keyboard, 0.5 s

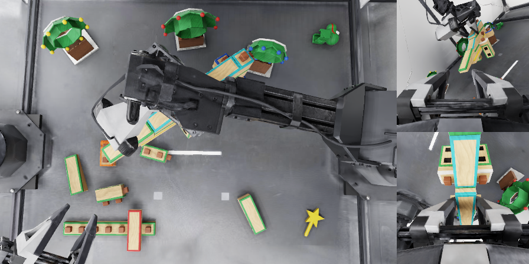R -7 502 115, 27 95 13, -59 6 81, 31. L -184 447 -95, 47 15 87, 69 55 -47, 42. Camera 712, 1 100 9, 100 -1 0

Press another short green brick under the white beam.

R> a1 r2 s9 i12 q10 l8 x31 L> a4 r2 s2 e1
